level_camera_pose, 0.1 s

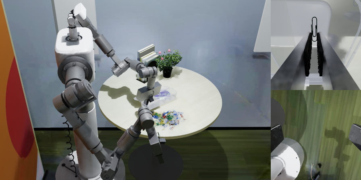R 128 1213 1160, 28 96 5, 15 0 -99, 94. L 70 1273 1681, -14 97 19, -81 0 -59, 6. Camera 1297, 0 56 83, 100 0 0
R532803540528596505515500401094 L517818670486597519419500441006

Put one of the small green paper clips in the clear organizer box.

R531803540528596505515500401094 L517818670486597519419500441019
